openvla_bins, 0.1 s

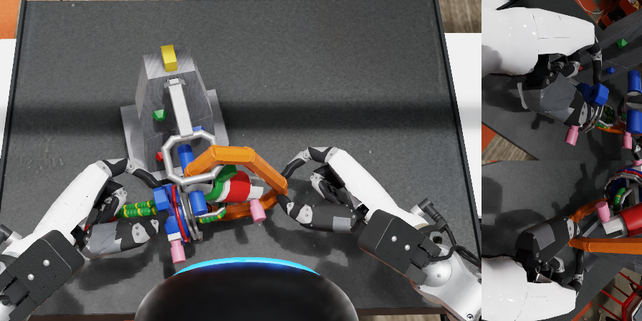R 48 32 810, -94 3 33, 10 -92 38, 17, tips 5 85 181, -5 119 178, -14 82 116, -32 84 115, -51 89 116. L -88 44 745, 91 -6 41, 24 88 -41, 25, tips -3 -78 183, -12 -121 179, -21 -81 116, -38 -83 114, -56 -87 113. Camera 861, 3 -42 -91

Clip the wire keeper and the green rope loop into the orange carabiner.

128 128 128 128 128 128 0 128 128 128 128 128 128 128 128 128 128 128 128 128 128 128 128 129 129 128 129 128 0 128 128 128 128 128 128 128 128 128 128 128 128 128 128 128
